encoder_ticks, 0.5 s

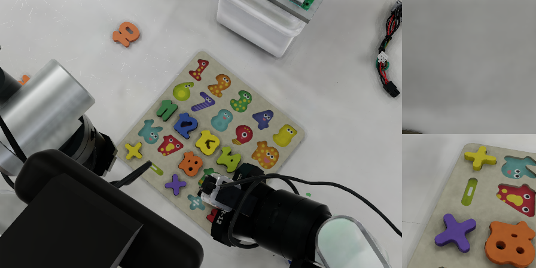R joints -35 -49 58 -94 73 -36 -2, 200 -28 20, -11 82 -56, 99 13 0, 0. L joints -65 62 -91 -135 -141 -74 -19, 149 170 54, 1 1 -100, -14 99 1, 36. Camera 148 -45 826, 15 10 -98, 54 -84 0
1653,1493,2702,981,2880,1637,2028,0,1306,2749,1009,511,441,1203,1826,36

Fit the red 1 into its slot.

1652,1492,2706,983,2885,1638,2033,0,1210,2767,1059,479,568,1169,1740,24
